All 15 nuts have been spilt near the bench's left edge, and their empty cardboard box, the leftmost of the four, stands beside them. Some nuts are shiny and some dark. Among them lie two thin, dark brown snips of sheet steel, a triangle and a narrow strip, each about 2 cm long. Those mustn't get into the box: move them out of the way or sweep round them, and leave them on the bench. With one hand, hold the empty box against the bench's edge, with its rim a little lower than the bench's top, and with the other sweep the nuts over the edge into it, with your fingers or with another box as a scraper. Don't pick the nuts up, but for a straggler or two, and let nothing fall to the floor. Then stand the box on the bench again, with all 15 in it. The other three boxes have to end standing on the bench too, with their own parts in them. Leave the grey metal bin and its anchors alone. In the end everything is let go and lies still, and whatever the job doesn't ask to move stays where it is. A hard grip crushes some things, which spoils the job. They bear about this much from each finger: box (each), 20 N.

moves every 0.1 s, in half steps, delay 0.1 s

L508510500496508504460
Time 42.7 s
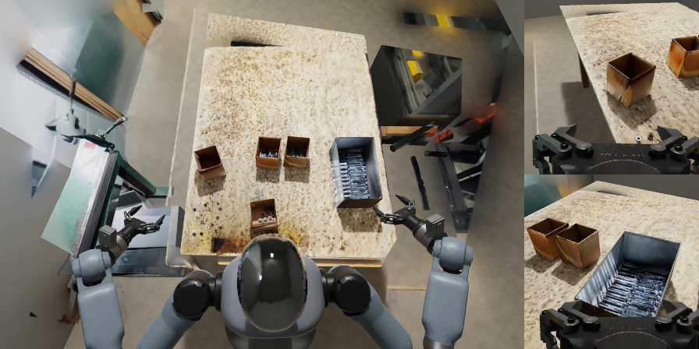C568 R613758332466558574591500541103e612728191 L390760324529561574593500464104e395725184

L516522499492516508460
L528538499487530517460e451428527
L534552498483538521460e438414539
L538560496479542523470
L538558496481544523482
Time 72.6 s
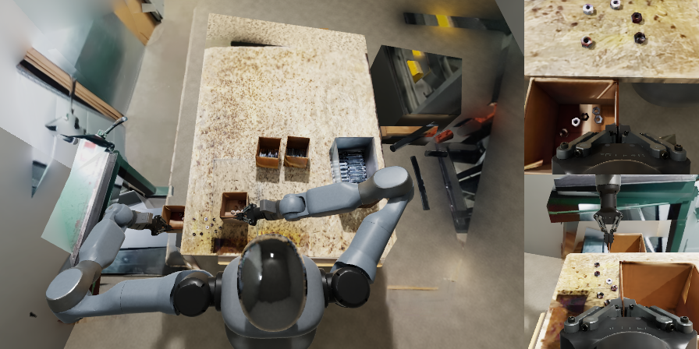C568 R463792323420560502502499600003e603705326 L387829315542591499499500400003e362707244

hold
hold
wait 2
R499500474 L501500486
R499500448 L501500472
R500502416 L502502464
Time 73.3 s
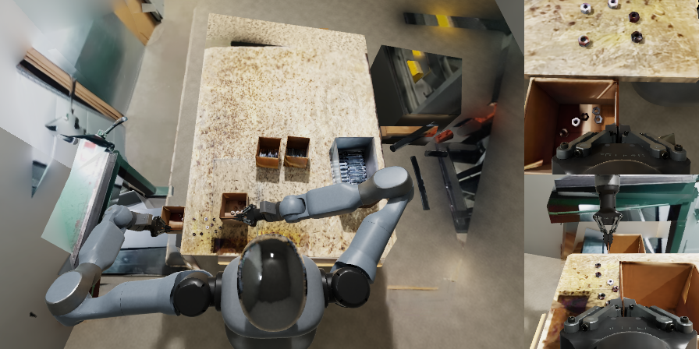C568 R463791320420560503502499600003e602705326 L387829313542591500499500400003e363708241

R499502402 L504500464
R492508422 L504498464500498498500
R486514453 L506498466
R463512486 L503500480
R444508497e428504538 L504500494
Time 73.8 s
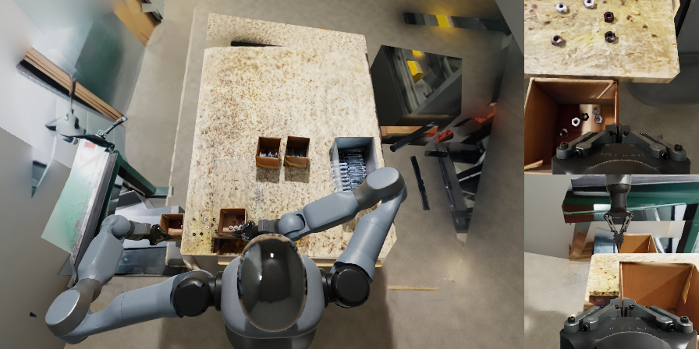C568 R460793304420560502502500600003e598710328 L387829304543590500501500400003e365711230

R430502504e414498541
R428502508
R426500508
R426500506
R426500506e425508518
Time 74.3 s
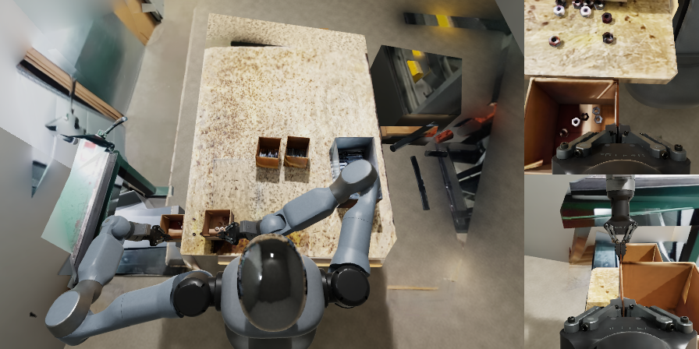C568 R443794304420560501501500600003e579713336 L388829304543590500501500400003e365711229

R426502506e425506516
R434500507
R440500509
R466502508
R488502505
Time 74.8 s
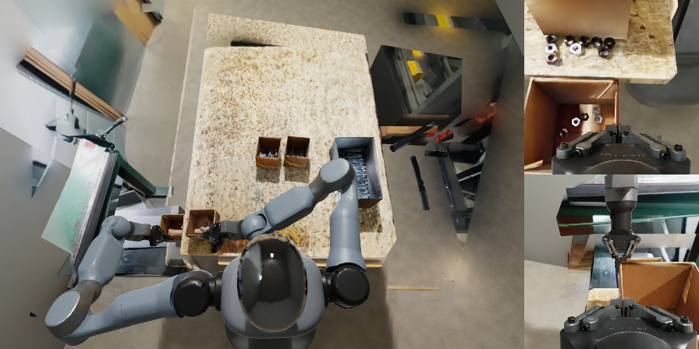C568 R427793304420560501501500600003e563716339 L388829304543590500500500400003e365711229

R498502504
hold
hold
R484502503
R470500502
R462498500
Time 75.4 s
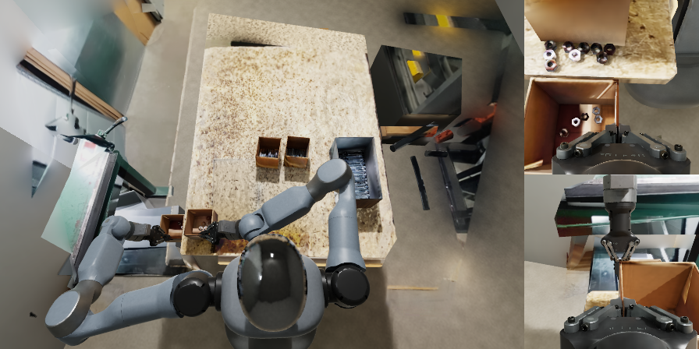C568 R425794304420560501501500600003e561716339 L388829304543590500500500400003e365711229

R462500502
R460500502
R460500502
R462500502
R464500502
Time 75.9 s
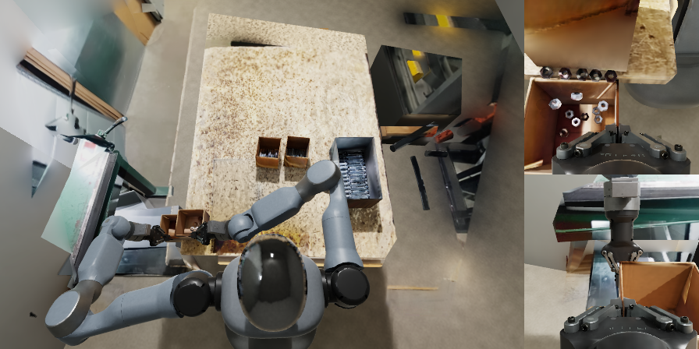C568 R415794304420560501501499600003e552718339 L388829304543590500500500400003e365711229

R478500503
R492500500
R518492501
R538484500
R572478504
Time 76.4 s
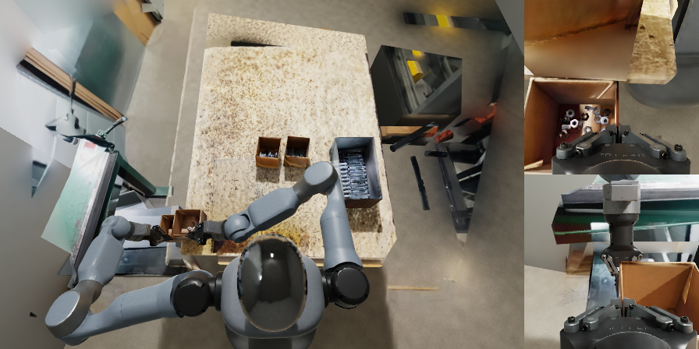C568 R413793304420560502502500600003e550720339 L388829304543590500500500400003e365711229

R596480503
R614488504
R618494502
R620498506
R619498508
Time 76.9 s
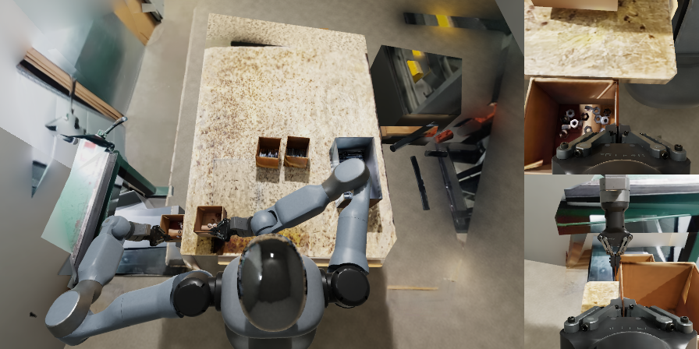C568 R440790307420560502502499600003e577712336 L388829304543590500500500400003e365711229

R614498506
R610498506
R586498502
R562498499
R530498494
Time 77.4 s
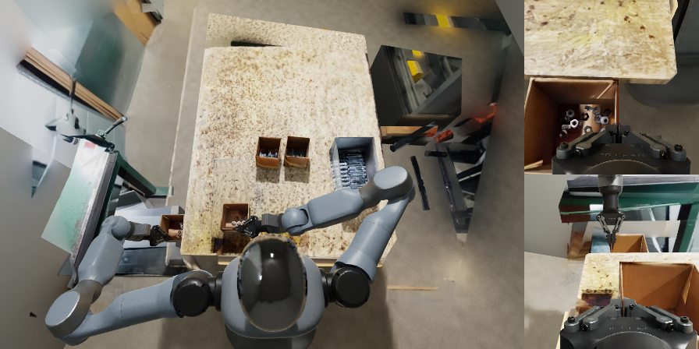C568 R466790309420560502502499600003e603704325 L388829304543590500500500400003e365711229

R510498497
hold
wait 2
R508498502500498500500 L488480501
R516500503 L478460501500502500500
R528502507500496500500 L480426505
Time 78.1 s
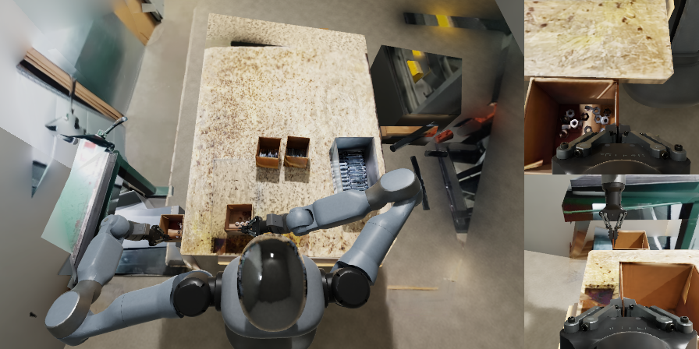C568 R469790309420560501501500600003e608702322 L387826304543590499499499400003e365712228

R536502506500494500500 L486400501
R549502515500494500500 L494380504
R557502517500494500500 L496374504
R565504521500494498500 L518392505e509484474
R565504519500492498500 L540412502e505458480
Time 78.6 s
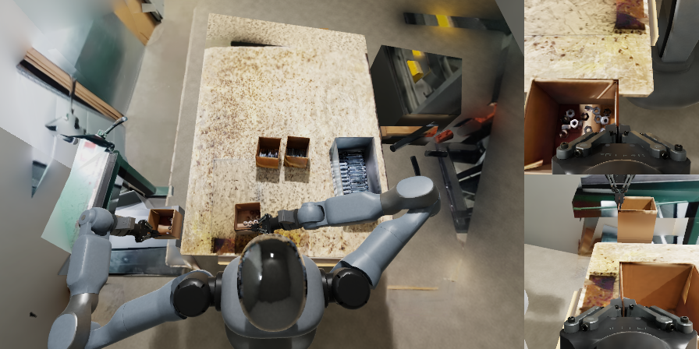C568 R479790310420560496495500600003e616698314 L384802304543590498499498400003e368715219

R561502521502494500500 L578456492
R555504519502496500500e539498448 L606488490
R545504514500496500500 L626502489
R537504514500496500500 L632504491e498474504
R525512511 L612512490e495470512
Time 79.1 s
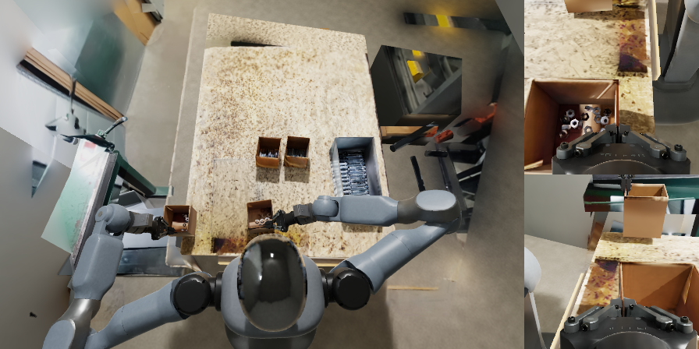C568 R494790312420560490487500599003e626696301 L408791305543590500501500400003e369710216

R516518509 L594518489
R508520504 L552528493
R506520502 L522536493
R502512502 L502524496
R500506500 L500508498
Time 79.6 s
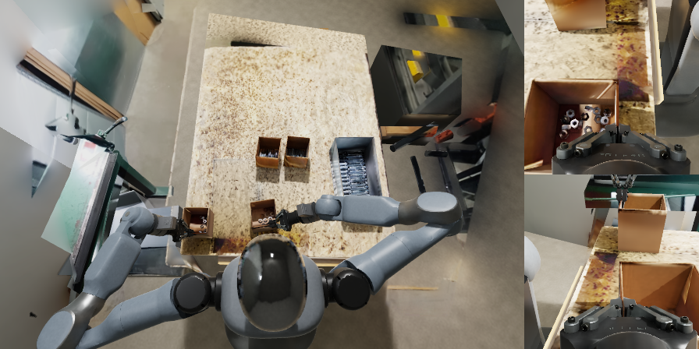C568 R497794313421560490487500599003e627696300 L424797303543590500499500400003e367706220

hold
L496502500
L496502500
hold
R502502502500500500528 L496500500500500502527
R502502502500500500528 L498500500500500502527
R502502500500500500521 L500500500500500500521
R500500500500498500506 L500500498500500500506
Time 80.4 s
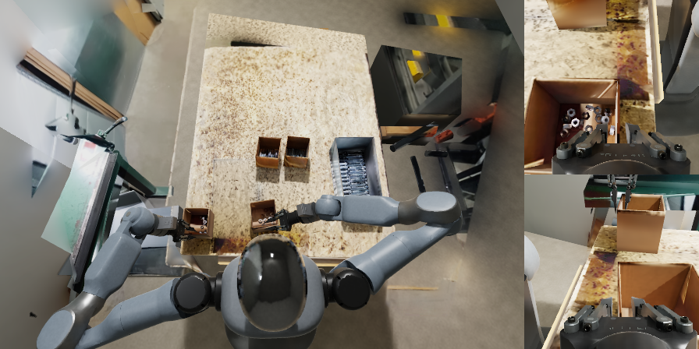C568 R497794314421560490487500599026e627697300 L423797304542591500499500400026e367706220

hold
hold
hold
R510482501 L488476501
R520464503 L478452499
R528444507 L454430506502498508500
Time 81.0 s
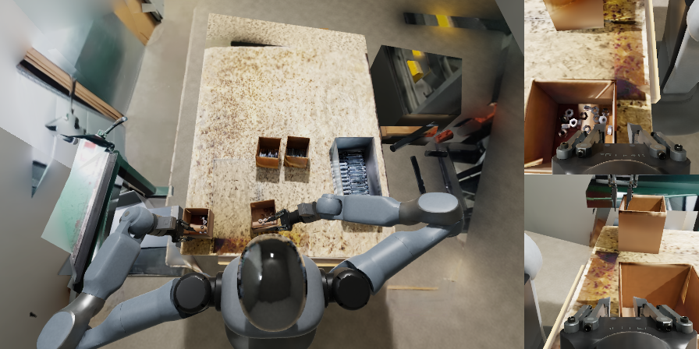C568 R498792314421560489486500599029e628696298 L422794303542591498499499400029e368706219

R534430504 L436422505503498516500
R530436504 L434436509503498520500e503486490
R524448505 L440454507501498522500e500478498
R512474501 L466480500499500514500
R502490502 L492494502
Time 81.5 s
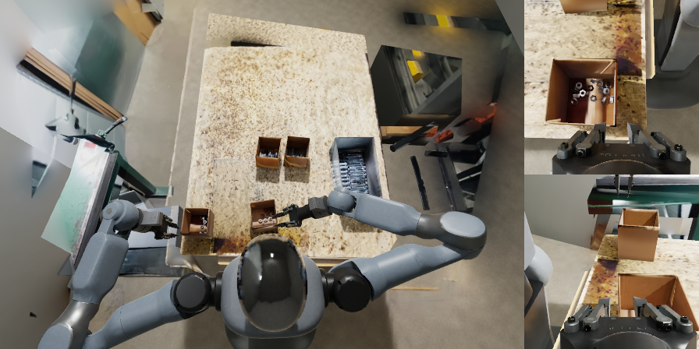C568 R506779315421560489486500599029e635693284 L409779303529596499500499400029e369705216

hold
hold
hold
hold
hold
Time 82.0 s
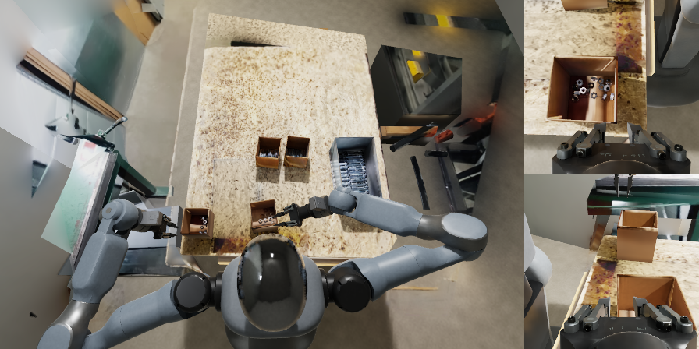C568 R506778315421560489486500599029e636693283 L408779303528596499500499400029e369705216

hold
hold
hold
hold
hold
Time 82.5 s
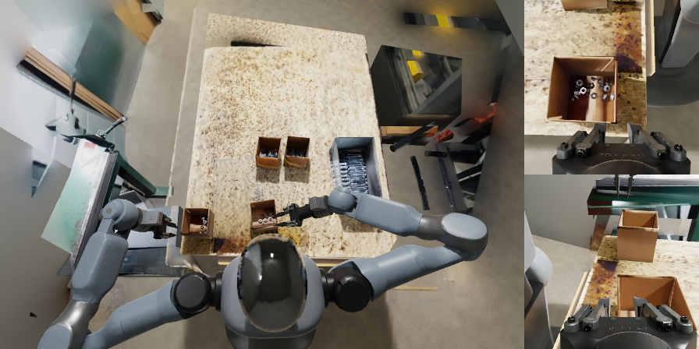C568 R506778315421560489486500599029e636693283 L408779303528596499499499400029e369705216

hold
hold
hold
hold
hold
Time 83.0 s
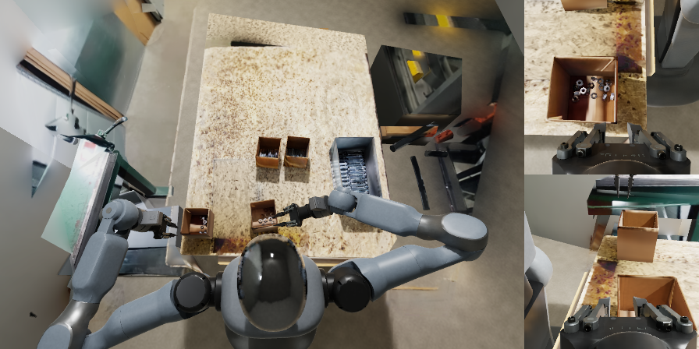C568 R506778315421560489486500599029e636693283 L408779303528596499499499400029e369705216

done
